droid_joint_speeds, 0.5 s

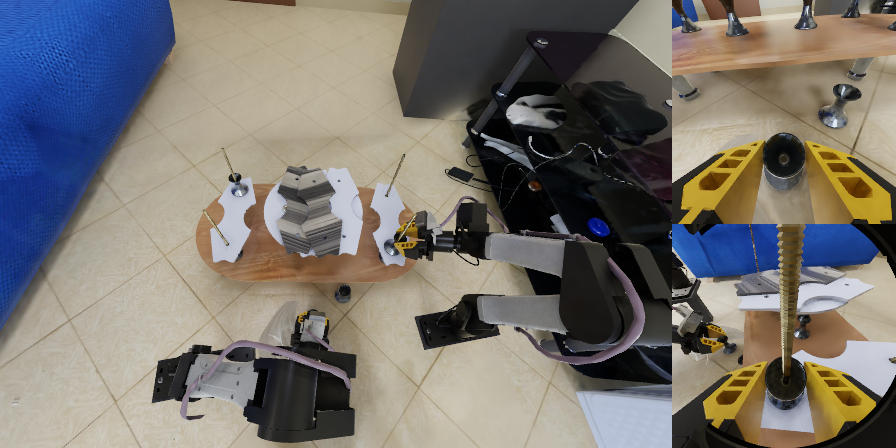R joints -10 77 19 -4 -65 -59, 234 -198 238, 36 86 -36, 92 -39 0, 35. L joints -104 136 35 11 -65 -88, 96 59 67, 89 -21 -41, -25 -97 -5, 36. Camera -31 75 835, 48 -15 -86, -17 -98 8

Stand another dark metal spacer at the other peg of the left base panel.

[0.00, -0.01, -0.01, 0.02, 0.00, 0.02, 0.38, 0.12, -0.74, -0.22, -0.22, 0.16, 0.36, 1.00]
